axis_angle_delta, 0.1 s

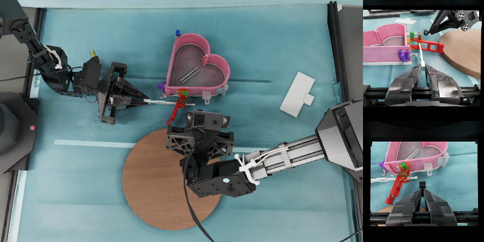R 36 -35 54, 80 -5 -60, -8 -100 -2, 4. L 90 105 37, -14 -98 -15, -99 14 -3, 7. Camera -184 37 815, 27 -3 -96, 2 -100 4

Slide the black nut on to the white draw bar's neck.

right position: 0.5 -0.2 0.1; rotation: -0.17 -0.94 0.31 6.1; gripper: 0.0
left rotation: 0.99 -0.02 0.11 0.1; gripper: 0.0
